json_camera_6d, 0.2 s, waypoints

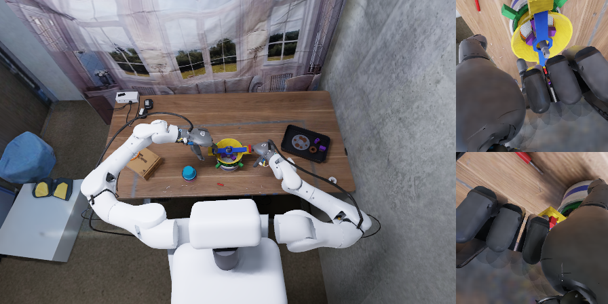R 145 36 1292, 1 45 90, 7 89 -45, 73, tips -61 -127 231, -58 -216 232, -17 -148 130, 6 -146 128, 25 -145 122. L -98 14 1223, 1 46 89, 82 -51 25, 53, tips -84 135 220, -85 199 220, -37 148 124, -17 150 123, 3 155 118. Camera 1335, -1 -46 -89
{"right": {"position": [0.145, 0.036, 1.292], "rotation": [0.997, -0.072, 0.023, 0.075, 0.892, -0.445], "gripper": 0.073, "thumb": [-0.061, -0.127, 0.231], "index": [-0.058, -0.216, 0.232], "middle": [-0.017, -0.148, 0.130], "ring": [0.006, -0.146, 0.128], "little": [0.025, -0.145, 0.122]}, "left": {"position": [-0.098, 0.014, 1.223], "rotation": [-0.569, -0.729, 0.382, 0.823, -0.510, 0.251], "gripper": 0.053, "thumb": [-0.084, 0.135, 0.220], "index": [-0.085, 0.199, 0.220], "middle": [-0.037, 0.148, 0.124], "ring": [-0.017, 0.150, 0.123], "little": [0.003, 0.155, 0.118]}}

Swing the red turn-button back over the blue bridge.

{"right": {"position": [0.136, 0.038, 1.292], "rotation": [0.997, -0.069, 0.024, 0.072, 0.892, -0.447], "gripper": 0.076, "thumb": [-0.061, -0.127, 0.231], "index": [-0.058, -0.216, 0.232], "middle": [-0.017, -0.148, 0.130], "ring": [0.006, -0.146, 0.128], "little": [0.025, -0.145, 0.122]}, "left": {"position": [-0.098, 0.014, 1.223], "rotation": [-0.569, -0.728, 0.382, 0.822, -0.510, 0.252], "gripper": 0.056, "thumb": [-0.084, 0.135, 0.220], "index": [-0.085, 0.198, 0.220], "middle": [-0.037, 0.148, 0.124], "ring": [-0.017, 0.150, 0.123], "little": [0.003, 0.155, 0.118]}}
